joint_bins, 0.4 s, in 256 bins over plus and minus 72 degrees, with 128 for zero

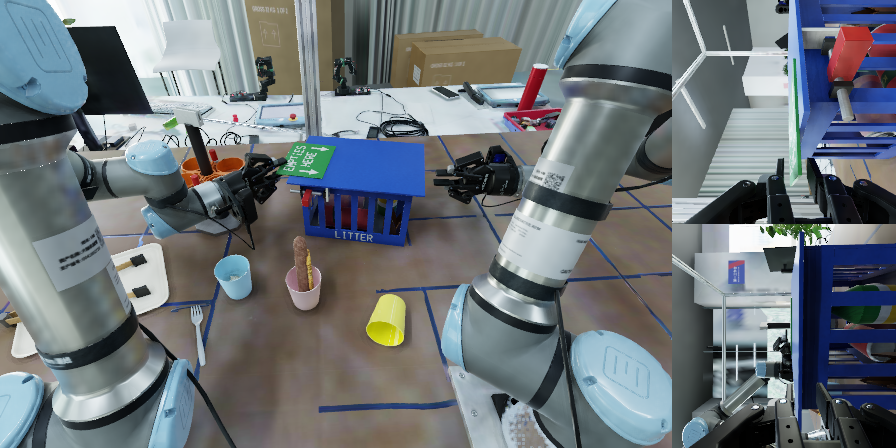R joints 51 -65 108 -44 -30 -91, 491 -295 188, 15 99 0, 0 0 -100, 26. L joints -83 -108 -121 -133 -30 271, 561 73 194, 60 -80 0, 0 0 -100, 22. Camera -144 -25 651, 73 -3 -68, -6 -100 -2

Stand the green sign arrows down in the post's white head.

128 128 128 128 128 128 78 127 127 129 128 127 128 66
